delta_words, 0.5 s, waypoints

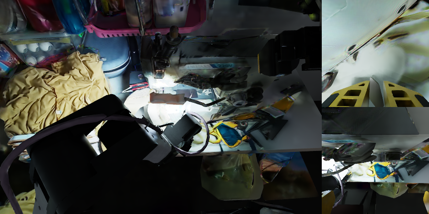R 256 253 243, -3 88 48, 100 0 7, 94. L 94 632 240, 33 82 47, 81 0 -58, 13. Camera 649, 2 87 50, 100 -3 0

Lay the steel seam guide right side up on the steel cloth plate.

R right 0 L right 26 up 5 near 2 ccw 20 tipright 1 close 4
